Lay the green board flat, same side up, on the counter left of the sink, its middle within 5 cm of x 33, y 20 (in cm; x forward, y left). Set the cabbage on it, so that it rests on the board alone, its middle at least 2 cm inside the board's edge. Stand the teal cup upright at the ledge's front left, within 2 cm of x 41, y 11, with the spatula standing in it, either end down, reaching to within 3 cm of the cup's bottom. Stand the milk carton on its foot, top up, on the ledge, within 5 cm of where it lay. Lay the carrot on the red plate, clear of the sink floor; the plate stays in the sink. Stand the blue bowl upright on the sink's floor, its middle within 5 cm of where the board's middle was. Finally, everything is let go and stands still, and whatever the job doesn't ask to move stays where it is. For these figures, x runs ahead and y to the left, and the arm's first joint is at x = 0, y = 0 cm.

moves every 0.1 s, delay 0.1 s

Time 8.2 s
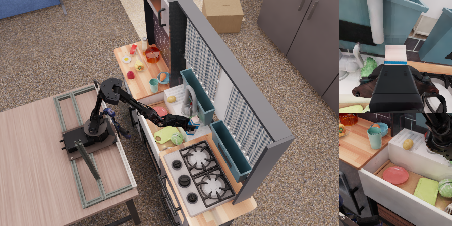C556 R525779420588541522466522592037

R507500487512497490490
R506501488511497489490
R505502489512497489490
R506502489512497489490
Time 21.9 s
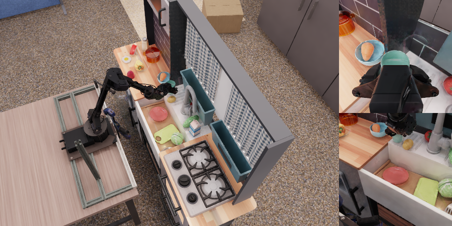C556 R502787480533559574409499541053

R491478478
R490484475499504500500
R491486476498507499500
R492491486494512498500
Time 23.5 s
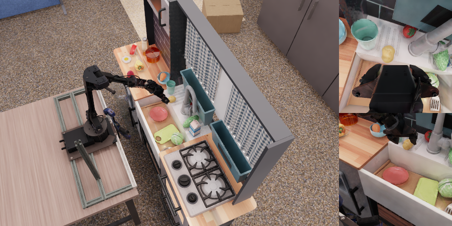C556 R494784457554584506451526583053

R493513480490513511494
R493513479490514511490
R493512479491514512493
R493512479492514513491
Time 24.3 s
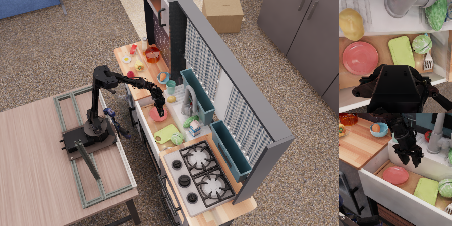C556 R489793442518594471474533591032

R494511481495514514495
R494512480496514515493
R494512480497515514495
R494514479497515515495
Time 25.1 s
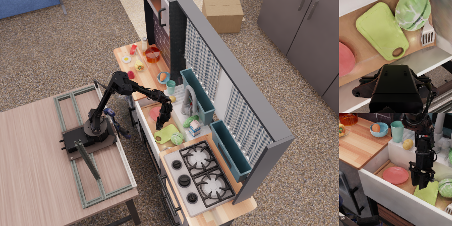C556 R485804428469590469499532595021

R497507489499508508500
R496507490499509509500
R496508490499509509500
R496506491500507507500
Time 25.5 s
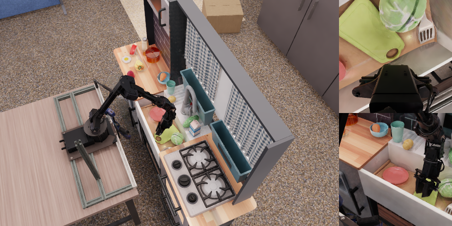C556 R485807424457586472506533594021

R497505493500505506500
R497504494499505506500
R496504495499505506500
R496504495500505506500
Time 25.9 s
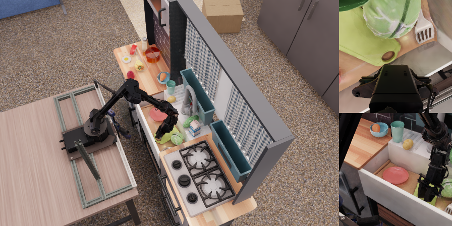C556 R484809422450583475510534594021

R497503494500505506500
R498501496500503504500
R498500498
R497499500
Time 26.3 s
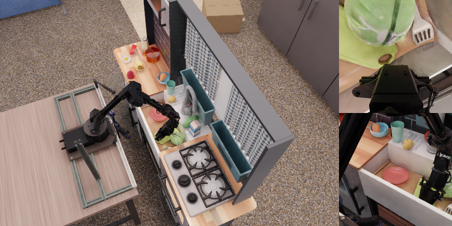C556 R484810420446581477512534593021

R498499501
R498499501
R498499501
R498499500
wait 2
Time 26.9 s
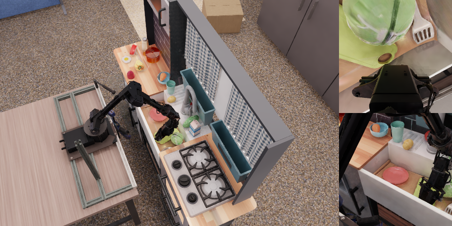C556 R484810420445581477512534593021

R501507501
R502513501
R501513501
R501509501502501499500
R500509502504501498500
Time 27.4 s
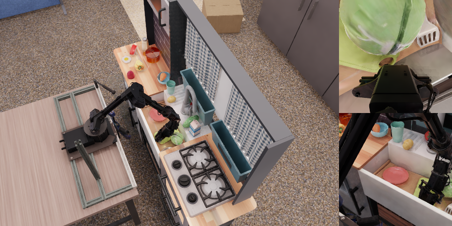C556 R484814420443579478512534593021

R501504502506500498500
R501500502506500499500
R501500502506500498500
R501501502507500497500
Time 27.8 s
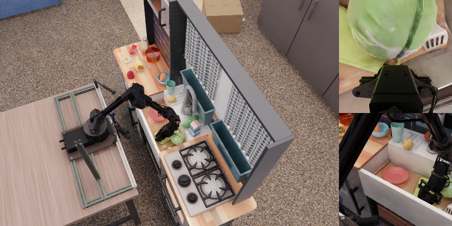C556 R484815422444582485512526596021

R501501502507501497500
R501501501506501498500
R501500501506500498504
R502500501507500497500
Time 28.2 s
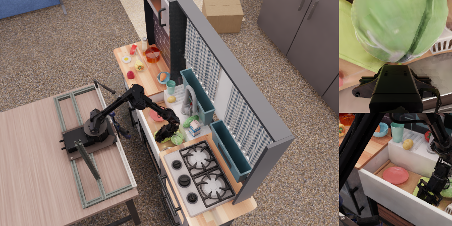C556 R484816423444583493512516598022

R501500501507501497500
R501500501506501497500
R502500502506501497500
R502500502507501497500
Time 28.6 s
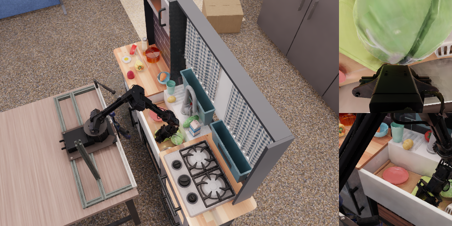C556 R483817424445584502512506599024

R501500501507500497506
R501500501506501497506
R502499501503501498474
R502499499501500498471
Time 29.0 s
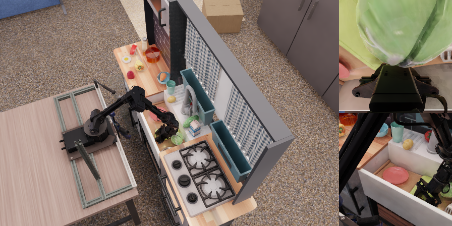C556 R483817425445583509513498599016

R503499500500500497485
R503500501500500497494
R503499501500500497494
R503499501499500497494
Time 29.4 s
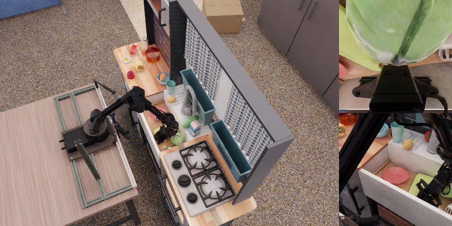C556 R482817424445583510513497599007

R503500501
R502500500
hold
hold
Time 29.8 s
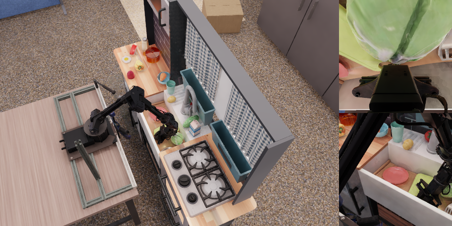C556 R482817424446584510513497599007

hold
R499482498500499500494
R496465497
R496452499500492500494
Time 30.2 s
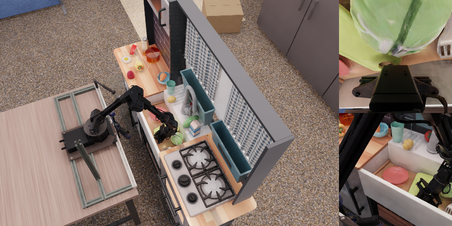C556 R482812424448585510513497599007

R496449501500485500494
R497449501500482500494
R497449501500480501494
R495451501500480502494
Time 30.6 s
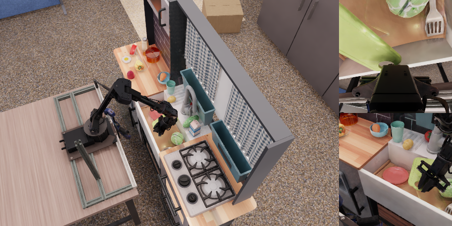C556 R483794423449586500495497600007

R494453500499481502494
R494459507499481501494
R492464514499481501494
R487481524499483502494
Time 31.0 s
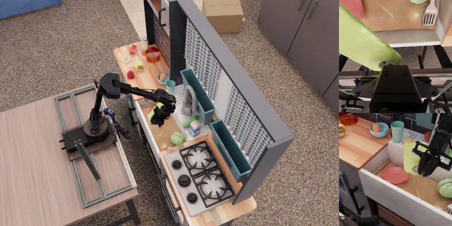C556 R480776425450585485467497594007

R485495532500485502494
R485501531499487502494
R484507530499489502494
R484512531499491502494
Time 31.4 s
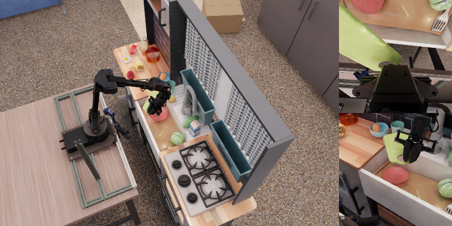C556 R477776436455586476450498587007

R483514533499491502494
R484515534498491503494
R485514534498491503494
R486514533498491503494
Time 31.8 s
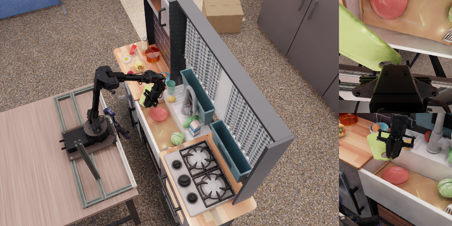C556 R472780449458586471441498581007

R486514533498492503494
R486514534498492502494
R486514533498491502494
R490514533498491502494
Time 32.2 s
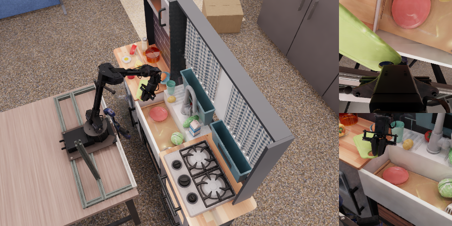C556 R468785462462586467432498574007

R494514534498492502494
R496512530497493502494
R501511523497495503494
R505510517497497503494
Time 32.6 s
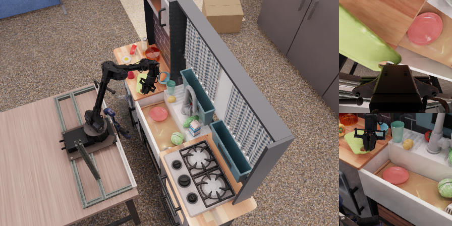C556 R470789475466587465426498567007

R507509513497498503494
R506507509496498503494
R503506507496498503494
R500508503497498503494
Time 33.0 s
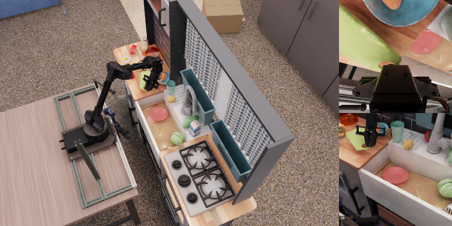C556 R473791480466587464425498566007

R497509500497499503494
R497509499497499502494
R498509500497499502494
R498509500498499502494
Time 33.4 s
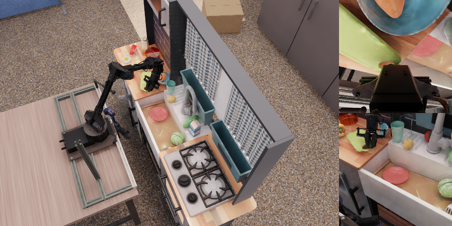C556 R474794481465586463425498566007

R498509500498499502494
R497506500498499502517
R497504500498499502517
R498502499498499502512
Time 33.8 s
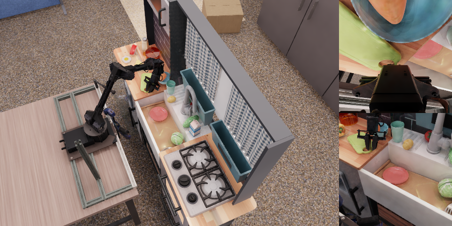C556 R474795481465586463425498566016

R497502499
R496503499498499502500
R497503498498499502500
R498501499
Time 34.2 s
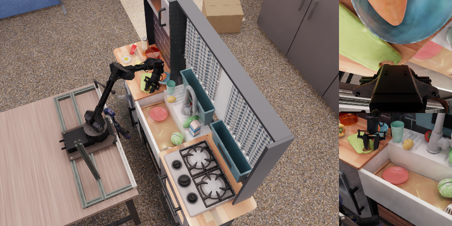C556 R474796481465586462425498566022

hold
hold
hold
hold
R498482500
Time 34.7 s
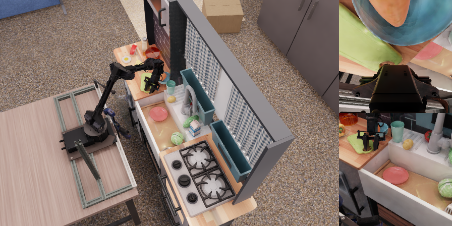C556 R474796481465586462425498566022

R498465501
R500473517506496496500
R501484533511493492500
R499493527508494494500
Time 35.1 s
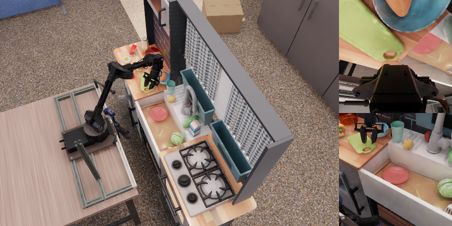C556 R473788486468587463422498563022

R500496529509494494500
R504496534512493492500
R503498526509494494500
R508499522510493494500
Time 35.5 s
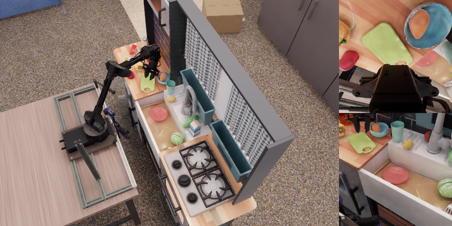C556 R474785497479594472416497555022

R517499524513492493500
R526498512512493493500
R529498500509495494500
R527498495507497495500
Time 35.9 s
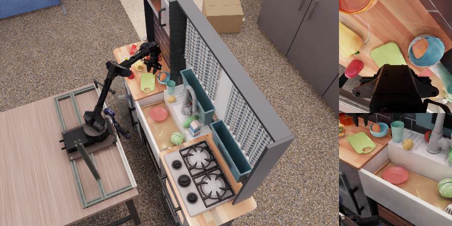C556 R479784504488598485409496542022

R528497493506499495500
R520497494504501496500
R516499497504500497515
R515501499504499497515
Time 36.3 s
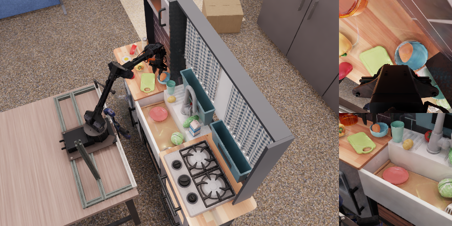C556 R486784502492599490408497539029

R515502499504500496508
R514504498503500497500
R513504498503500498500
R513504498503499497500
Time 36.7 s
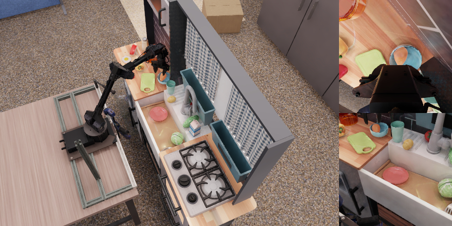C556 R489785502495600494407498537037

R513503498503500497500
R511502498502501498500
R508501497
R506500498
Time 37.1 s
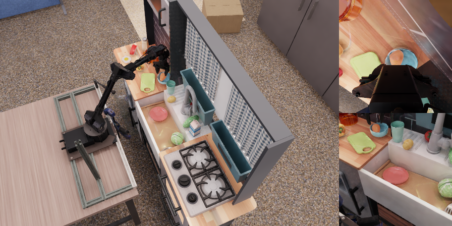C556 R491786503497600496407498536037

R506500499
R506500498
R505500498
R504501498
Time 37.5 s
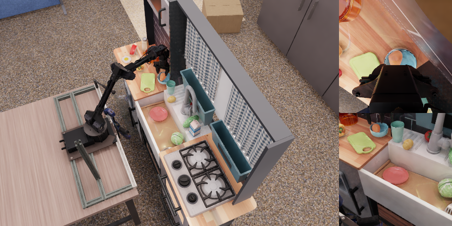C556 R492786502497600496407499537037

R502500499
hold
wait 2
R500508499
R499514498
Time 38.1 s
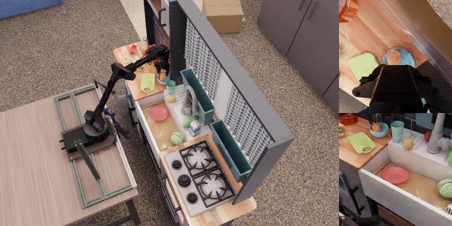C556 R493786502498600497407499537037

R498511497
R499511497
R500511499
R500511499
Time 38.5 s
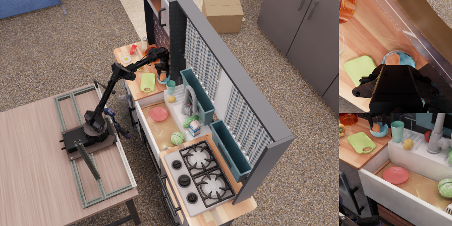C556 R493790503499600498407500537037

R499507498
R499506498
R500507499
R500509498
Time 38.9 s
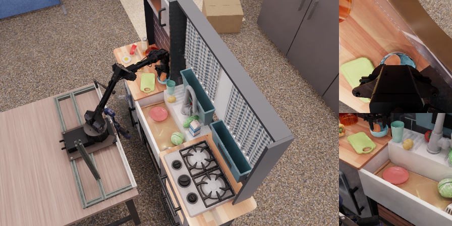C556 R493792502499600498407500537037

R500510498
R499506498
R498505498499499501494
R498505498499499501494
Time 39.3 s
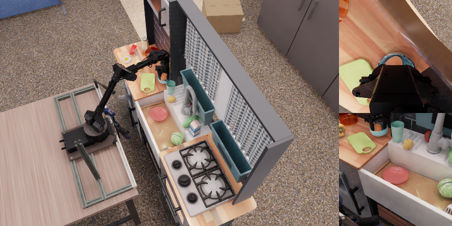C556 R494793502499600499407500537035

R498505498499500501488
R499502499500500501488
R499501499500500501488
R499501500500500500488
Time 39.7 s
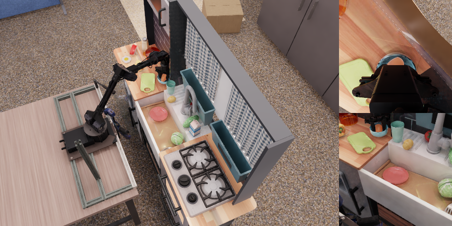C556 R494794502499600498407500536029

R499501500500500500494
R499501500500500500494
R499501499500500500494
R500500499500500500504
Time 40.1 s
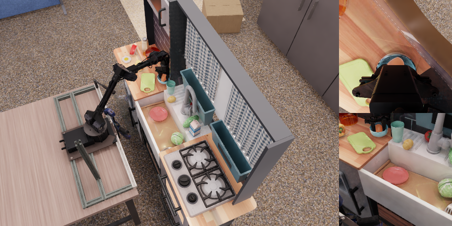C556 R494794502499600498407500536029

hold
hold
R498477504
R497455506
R482449507
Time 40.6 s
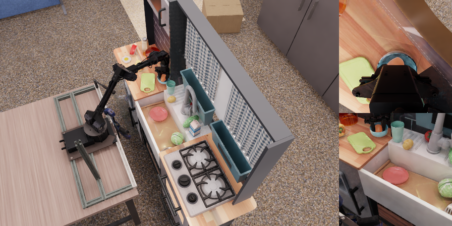C556 R493793501497600495407499536029

R469450508504499497500
R461463504505498498500
R458477502504496498500
R462483499504497498500
